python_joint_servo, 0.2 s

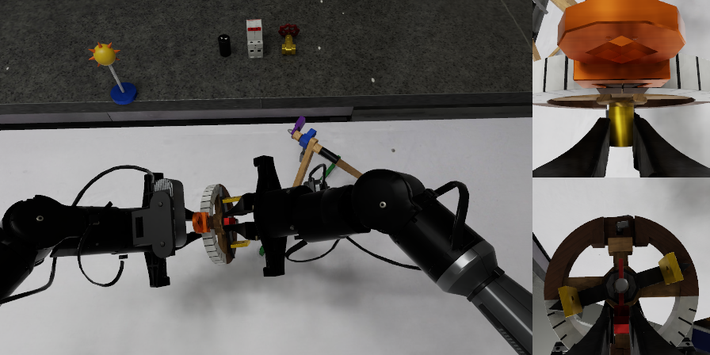R joints 34 90 -72 44 52 92, 285 15 229, 18 72 -67, -95 -5 -31, 9. L joints -17 84 -56 -55 48 108, 292 68 198, 28 -70 -66, -94 -6 -33, 16. Camera 91 -23 710, 48 -2 -88, -5 -100 0
right.servo_j([0.590, 1.579, -1.250, 0.773, 0.901, 1.603])
right.gripper.move(0.009)
left.servo_j([-0.296, 1.469, -0.973, -0.960, 0.834, 1.892])
left.gripper.move(0.016)

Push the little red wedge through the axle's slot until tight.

right.servo_j([0.591, 1.580, -1.259, 0.764, 0.911, 1.615])
right.gripper.move(0.022)
left.servo_j([-0.290, 1.471, -0.975, -0.965, 0.844, 1.897])
left.gripper.move(0.000)
